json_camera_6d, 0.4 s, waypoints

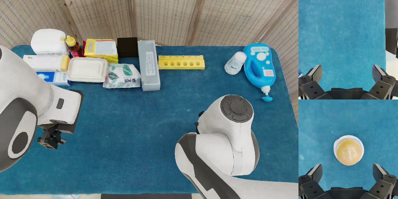R 184 137 728, -1 36 93, -11 93 -36, 85. L -235 71 557, -2 37 93, -12 92 -37, 85. Camera 853, 1 -36 -93
{"right": {"position": [0.184, 0.137, 0.728], "rotation": [0.994, 0.108, -0.029, -0.111, 0.926, -0.362], "gripper": 0.085}, "left": {"position": [-0.235, 0.071, 0.557], "rotation": [0.992, 0.123, -0.027, -0.124, 0.919, -0.374], "gripper": 0.085}}

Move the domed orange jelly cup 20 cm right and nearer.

{"done": true}
